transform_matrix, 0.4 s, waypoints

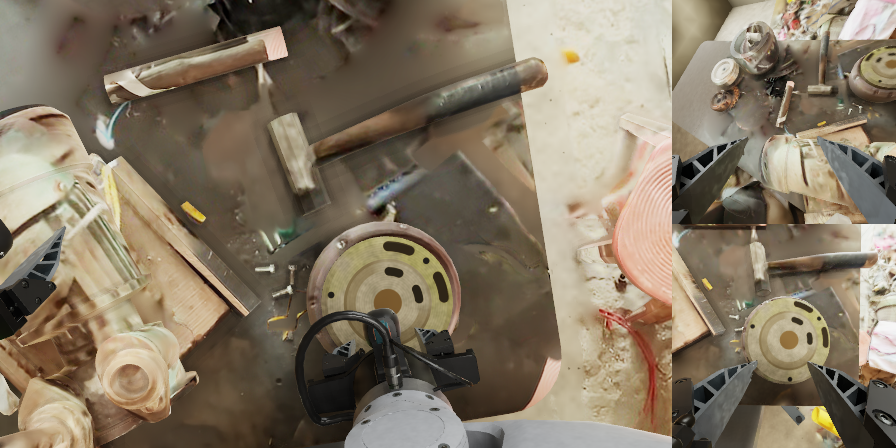R 309 -118 136, 25 -6 -97, 4 -100 7, 57. L 487 148 274, 45 -33 -83, -88 -36 -33, 83. Camera 431 -73 866, -1 -2 -100, -16 -99 2
right matrix: 0.968 0.040 0.249 0.309 0.056 -0.997 -0.060 -0.118 0.245 0.072 -0.967 0.136; gripper: 0.057
left matrix: 0.187 -0.875 0.446 0.487 -0.873 -0.356 -0.333 0.148 0.450 -0.327 -0.831 0.274; gripper: 0.083

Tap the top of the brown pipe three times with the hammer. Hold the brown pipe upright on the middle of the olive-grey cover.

right matrix: 0.892 0.331 0.309 0.355 0.363 -0.930 -0.052 -0.128 0.270 0.158 -0.950 0.145; gripper: 0.056
left matrix: 0.186 -0.875 0.447 0.487 -0.873 -0.356 -0.334 0.149 0.451 -0.328 -0.830 0.275
